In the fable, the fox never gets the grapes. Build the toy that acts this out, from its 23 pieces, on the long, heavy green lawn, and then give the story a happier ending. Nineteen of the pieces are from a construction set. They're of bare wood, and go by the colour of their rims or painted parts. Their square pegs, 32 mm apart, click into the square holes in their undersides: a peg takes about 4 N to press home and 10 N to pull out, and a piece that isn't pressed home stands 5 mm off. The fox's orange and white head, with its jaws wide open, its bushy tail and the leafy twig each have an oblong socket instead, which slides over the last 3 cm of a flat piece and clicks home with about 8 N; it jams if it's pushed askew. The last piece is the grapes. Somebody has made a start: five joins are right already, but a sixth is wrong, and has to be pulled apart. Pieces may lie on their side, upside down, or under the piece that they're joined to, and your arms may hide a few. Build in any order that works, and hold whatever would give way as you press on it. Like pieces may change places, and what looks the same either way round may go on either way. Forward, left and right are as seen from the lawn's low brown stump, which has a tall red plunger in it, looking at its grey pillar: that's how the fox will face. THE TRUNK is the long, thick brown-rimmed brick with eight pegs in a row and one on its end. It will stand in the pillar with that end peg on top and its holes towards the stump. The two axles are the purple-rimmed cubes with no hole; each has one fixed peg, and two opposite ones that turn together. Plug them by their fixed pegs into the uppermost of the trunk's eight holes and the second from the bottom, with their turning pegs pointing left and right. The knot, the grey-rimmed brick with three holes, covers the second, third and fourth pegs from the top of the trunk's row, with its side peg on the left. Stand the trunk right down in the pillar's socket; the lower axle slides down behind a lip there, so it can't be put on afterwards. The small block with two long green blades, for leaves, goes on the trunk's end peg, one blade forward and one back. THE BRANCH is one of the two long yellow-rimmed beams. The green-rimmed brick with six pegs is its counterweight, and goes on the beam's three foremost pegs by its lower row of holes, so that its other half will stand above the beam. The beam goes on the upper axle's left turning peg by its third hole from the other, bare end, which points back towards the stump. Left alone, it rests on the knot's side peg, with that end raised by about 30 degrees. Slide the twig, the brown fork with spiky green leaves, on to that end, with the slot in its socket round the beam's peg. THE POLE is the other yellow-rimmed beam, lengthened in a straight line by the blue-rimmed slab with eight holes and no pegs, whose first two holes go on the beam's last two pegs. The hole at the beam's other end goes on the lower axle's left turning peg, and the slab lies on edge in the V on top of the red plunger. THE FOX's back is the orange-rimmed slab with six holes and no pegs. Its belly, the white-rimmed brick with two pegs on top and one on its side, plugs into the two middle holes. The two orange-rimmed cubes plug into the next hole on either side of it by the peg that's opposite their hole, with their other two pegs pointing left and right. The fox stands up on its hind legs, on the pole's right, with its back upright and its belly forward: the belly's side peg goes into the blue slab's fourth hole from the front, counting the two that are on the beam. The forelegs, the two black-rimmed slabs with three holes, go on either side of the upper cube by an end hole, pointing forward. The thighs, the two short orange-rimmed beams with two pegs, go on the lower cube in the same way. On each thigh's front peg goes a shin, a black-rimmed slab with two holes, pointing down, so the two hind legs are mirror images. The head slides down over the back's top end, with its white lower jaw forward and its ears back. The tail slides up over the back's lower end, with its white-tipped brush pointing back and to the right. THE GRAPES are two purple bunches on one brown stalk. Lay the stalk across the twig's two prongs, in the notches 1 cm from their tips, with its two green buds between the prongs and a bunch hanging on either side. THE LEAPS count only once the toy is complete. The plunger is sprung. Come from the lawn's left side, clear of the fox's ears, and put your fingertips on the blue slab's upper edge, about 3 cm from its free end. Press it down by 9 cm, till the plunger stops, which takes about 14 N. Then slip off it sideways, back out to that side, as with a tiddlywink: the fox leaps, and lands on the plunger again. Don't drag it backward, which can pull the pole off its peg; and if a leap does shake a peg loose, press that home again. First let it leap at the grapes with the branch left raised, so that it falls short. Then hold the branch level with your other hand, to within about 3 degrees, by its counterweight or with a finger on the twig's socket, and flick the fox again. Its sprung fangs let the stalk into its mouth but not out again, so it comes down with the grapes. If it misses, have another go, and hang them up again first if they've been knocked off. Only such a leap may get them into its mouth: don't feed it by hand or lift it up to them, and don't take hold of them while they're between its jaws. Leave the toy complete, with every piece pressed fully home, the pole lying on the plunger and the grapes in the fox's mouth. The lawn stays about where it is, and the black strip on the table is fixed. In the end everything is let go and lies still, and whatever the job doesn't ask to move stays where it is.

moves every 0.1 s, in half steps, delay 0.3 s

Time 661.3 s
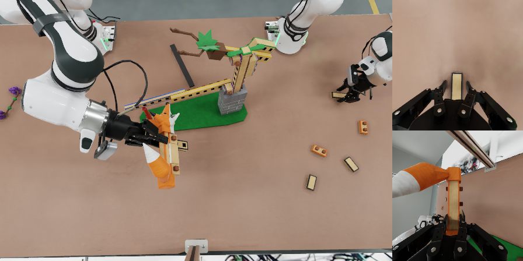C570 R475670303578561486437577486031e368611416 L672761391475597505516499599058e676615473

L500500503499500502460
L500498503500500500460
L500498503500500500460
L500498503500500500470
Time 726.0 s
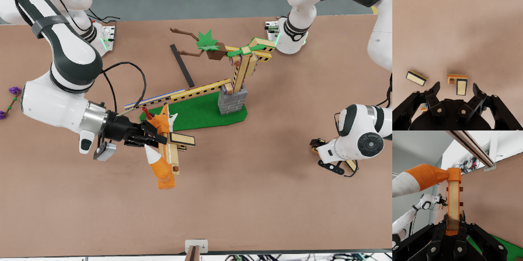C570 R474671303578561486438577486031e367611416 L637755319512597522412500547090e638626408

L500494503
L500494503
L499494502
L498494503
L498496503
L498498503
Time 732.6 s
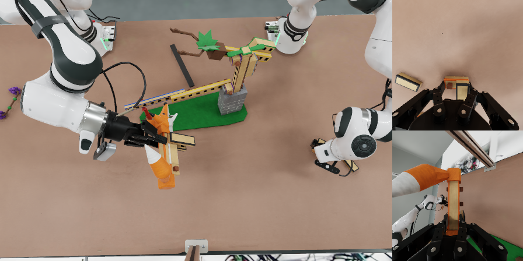C570 R474671303578561486438577486031e367611416 L638762322513596523413500550063e639629406

hold
hold
hold
hold
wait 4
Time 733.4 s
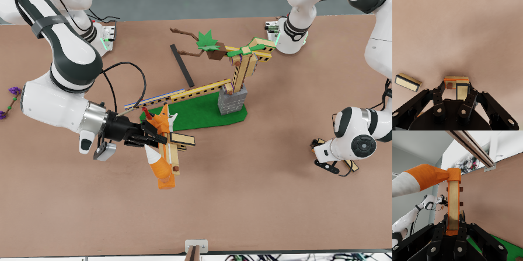C570 R474671303578561486438577486031e367611416 L638762322513596523413500550063e639629406

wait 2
R511496508500498497490 L500482497
R522492517500494493490 L500462497
R541484533501488486490 L488436496498506499490
R554482545503484480490 L480414497496512499490
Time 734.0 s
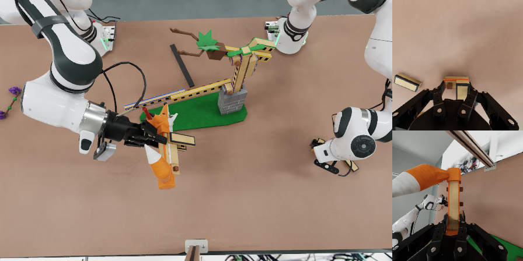C570 R474671303578561486438577486031e367611416 L638762322513596524413499550063e639629406

R544488538502486484490 L480420503496510499490
R547486540504484481490 L467418508496518499490
R552482544505480476490 L453424513494526498490
R552480544504480475490 L450434517495528496490
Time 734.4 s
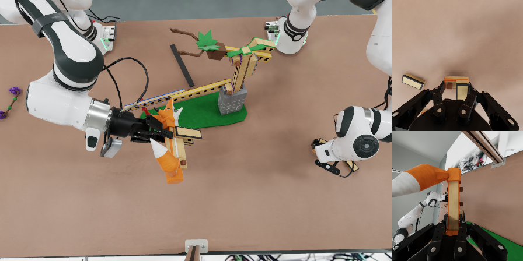C570 R480669307583556490444581484031e368611416 L636756320513597523415499553063e638627407

R558478546505478474490 L443432520494532495490
R563474547504478471490 L443428520493536492490
R557472540505480474490 L452434517493536492490
R554472535505482474490 L451430516492538491490
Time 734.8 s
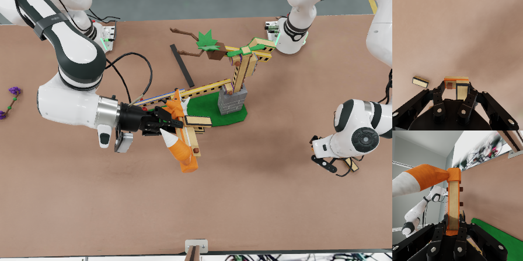C570 R488666315588547499453586482031e368612415 L629746318514597518422500562063e636622411

R550470530504482475490 L452430514490538490490
R542472524502484477490 L458436513490534490490
R534474518503488480490 L453434513490536490490
R530478513503490482490 L449432512489538492490
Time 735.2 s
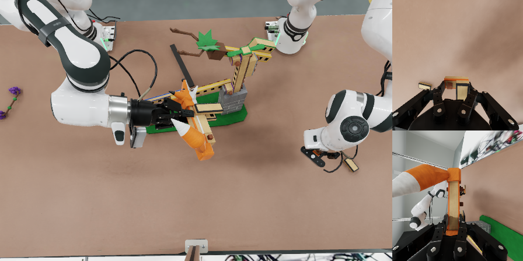C570 R497664322592538508465591480031e368614412 L619737318517598513434502575063e632617415

R524480511502490484490 L454438511490536493490
R518482506502494487490 L453436510489536492490
R511486498503496490490 L451432509489538492490
R508488496500496493490 L457440508489536492490
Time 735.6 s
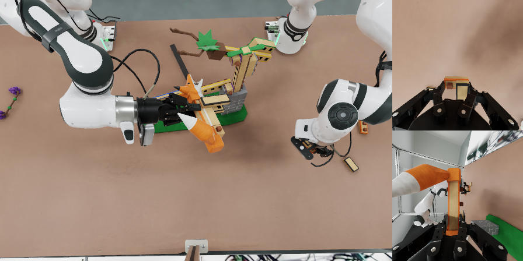C570 R502662326594531514473594479031e368617410 L610728318520598507449505586063e629612420

R505488496500498493490 L452436507486536492490
R505490496500498493490 L451434506486538492490
R505490496501498496490 L454440505486536492490
R504492498 L452438504486536492490
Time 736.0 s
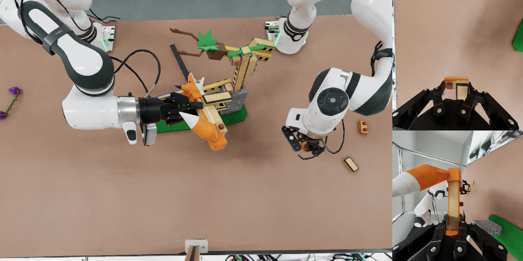C570 R503661327595528515475595479031e368618409 L601719318521598500465508593063e626609424

R504492498 L448436503485538494490
R504492498 L453442503486536495490
R504492498 L449438502486536495490
R504492498 L446436502486538495490
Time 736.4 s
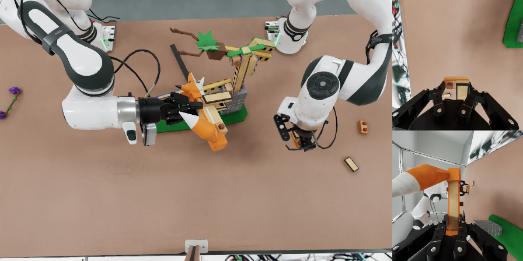C570 R503661327595528515475595479031e368618408 L592710318521597492483511598063e623606429

R504494498 L449442502486534495490
R504496498 L444438501486534495490
L440434500486536495490
L446438499487534498490
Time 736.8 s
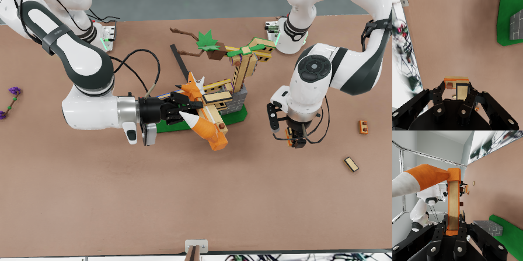C570 R504660327595527516476595479031e368618408 L583701317520597485501515599063e621604433

L442434497487536498490
L438430496488536499490
L441436496488534499490
L435434497489534502490
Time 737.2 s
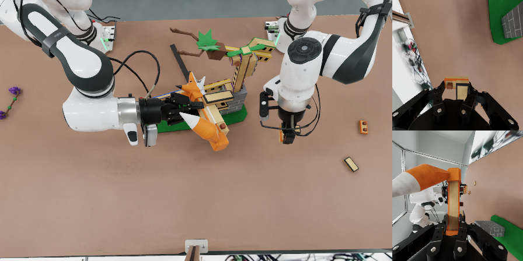C570 R504660327595526516478595480031e368619407 L575693317519596477520519596063e619602436

L431432499489536502490
L436438499490532503490
L432434501490534503490
L427430501490536503490
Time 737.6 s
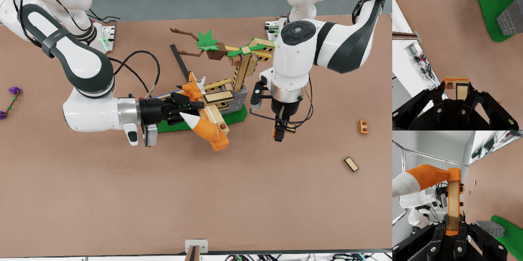C570 R504660327595526516478595480031e368619407 L566684316516594470537523590063e617601439

L433436500492532501490
L430434500492534501490
L427432501493536502490
L433438503493534502490
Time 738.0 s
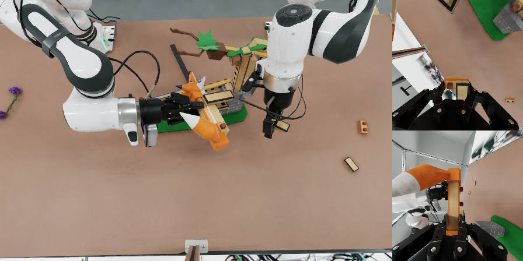C570 R504660327595526516478595479031e368619407 L557675315510593464553525581063e616600440

L429436502493534502490
L426436502493536502490
L429442502495532504490
L424440501496534505490
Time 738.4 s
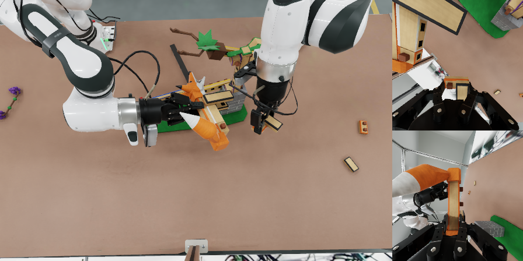C570 R504660327595526516478595479031e368619407 L548666315505591459567527569063e615600441

L424444498496534505490
L427450498499534504490
L432462497499530504490
L437472498501526506490e490512477
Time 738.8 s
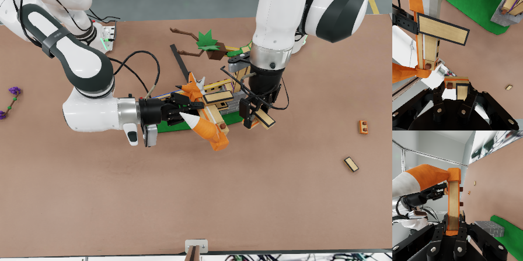C570 R504660327595526516478595479031e368619407 L540657315499589455578529555063e614600441

L444480498501522506490
L450484500502518504490
L463490500502512504490
L468498499502508504490
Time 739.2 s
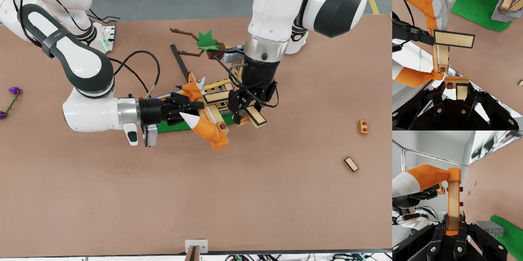C570 R504660327595526516478595479031e368619407 L532650314492588454586530542063e613601438

L474506498500506503490
L475512496500506503490
L474514495500506503490
L473512492498506503490
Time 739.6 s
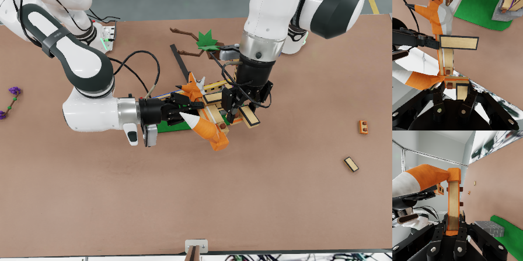C570 R504660327595526516478595479031e368619407 L528649314489588454588530537063e613602436

L476508492
L479502492
L482498491
L484496491
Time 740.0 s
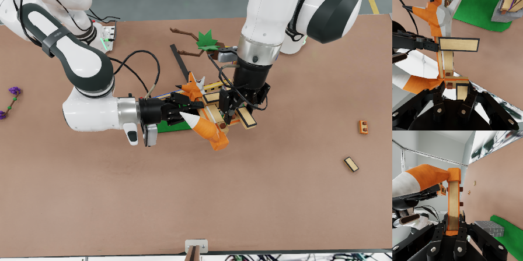C570 R504660327595526516477595479031e368619407 L527652314488589456589529536063e613603435

L484496491
L484496491
L484496491
L483496492
L485498494
L491498496
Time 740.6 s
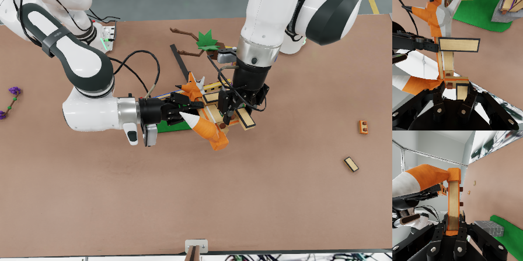C570 R504660327595526516477595479031e368619407 L526652314488589456589530535063e612603435

L495498496
L496498495
L496498495
L495498496
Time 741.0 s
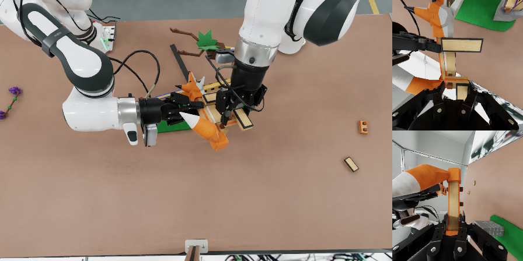C570 R504660327595526516477595479031e368619407 L525652313487588455589531534063e612603435

L495498496
L495498496
L495498496
L495498496
L497498498
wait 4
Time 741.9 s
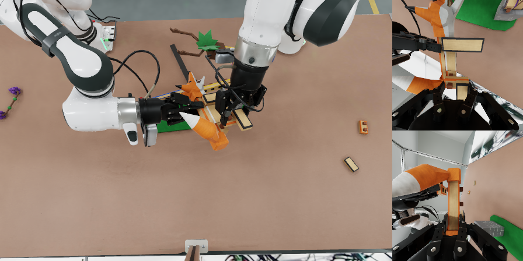C570 R504660327595526516477595479031e368619407 L524652313486588455589531534063e612603434

L497504498
L494508498503500500490
L494510498
L494510498
L497508498
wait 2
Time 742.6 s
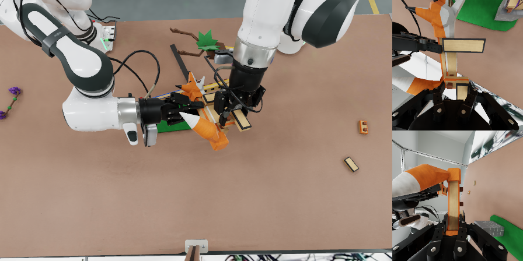C570 R504660327595526516477595479031e368619407 L523653313486588455589532534063e612604434

L503498500
L504498501
L504500501
L504500501
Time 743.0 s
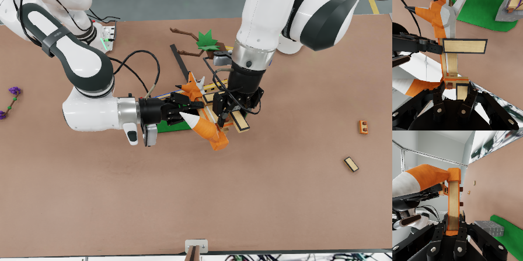C570 R504660327595526516477595479031e368619407 L523653312485588456589532533063e612604433

L504500501
L504500501
L503502502
L503502502
L503502502
L505502504
L505504504
L505506504
L505506504
L505506504
L505504504
L505504504
L505504504
L505502504
L505502504
L505502504
L505502504
L504502505
L502502504
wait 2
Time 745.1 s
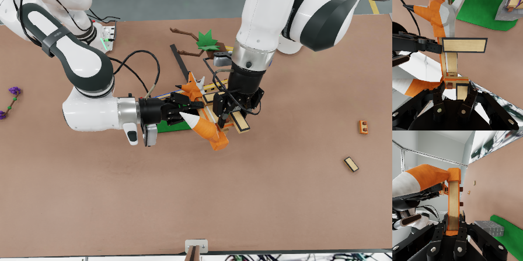C570 R504660327595526516477595479031e368619407 L523654312486588455589531533063e612604433

hold
hold
L500502503
L499504502
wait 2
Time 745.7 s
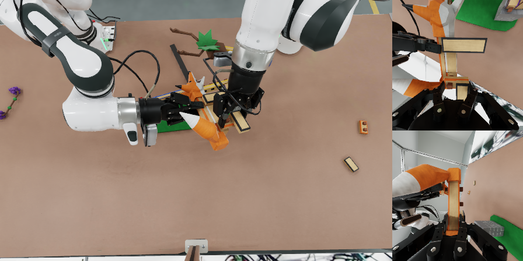C570 R504660327595526516477595479031e368619407 L523654312486589456589531534063e612604433

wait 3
L499504502
L499504502
L499504502
hold
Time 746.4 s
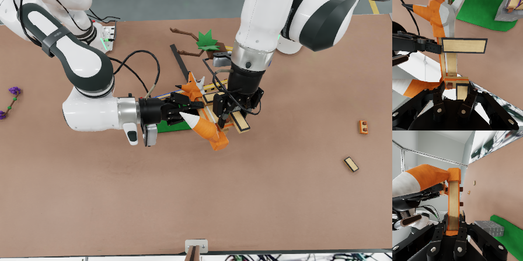C570 R504660327595526516477595479031e368619407 L523654312486589456589531534063e611605432

hold
hold
hold
L498500499
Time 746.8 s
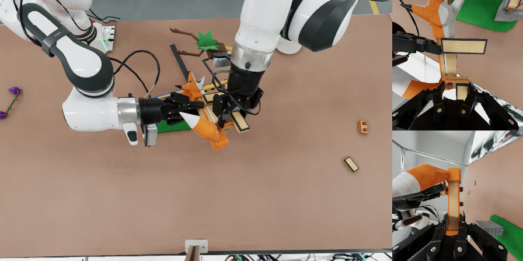C570 R504660327595526516477595479031e368619407 L523655313487589456589531534063e611605432

L498500496
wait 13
L497500498
hold
hold
hold
hold
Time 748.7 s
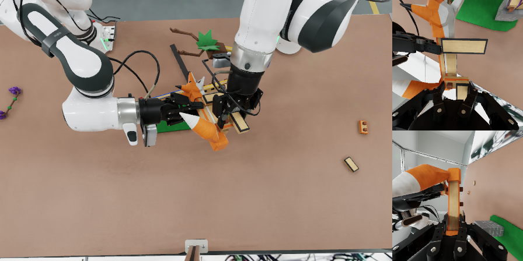C570 R504660327595526516477595479031e368619407 L523655312486589456589531534063e611605432

hold
hold
hold
hold
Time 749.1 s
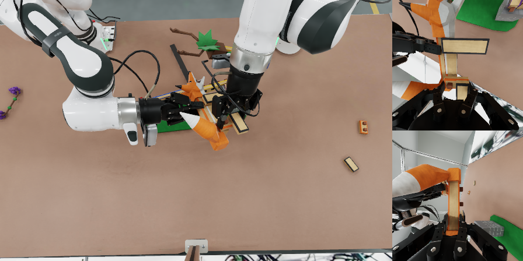C570 R504660327595526516477595479031e368619408 L522655312486589456589531534063e611605432

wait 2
R500500500 L499504502500500497490
R500498500 L497508500501500496490
R502496501500498497490 L497514500498500496490
R502494501 L497518500498502499490
R505488504 L496522502500502503490
R506482505499496494490 L495526504502504507490
R508476506499496492490 L495532504505504506490
R510470510497494490490 L495536506511506506490
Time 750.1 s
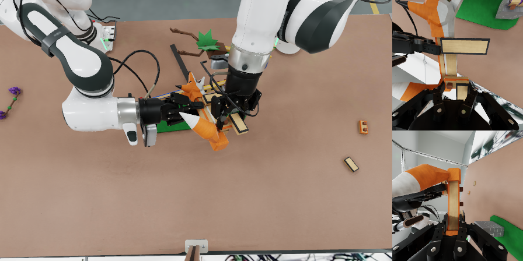C570 R504660326595526516477595479031e368619408 L522656311488588454589530534063e611605431

R512470511497494490490 L496534509513504502490
R512472511497494490490 L496530509513502500490
R510472510497494490490 L497528510511500498490
R512472511497494490490 L497526510508498496490
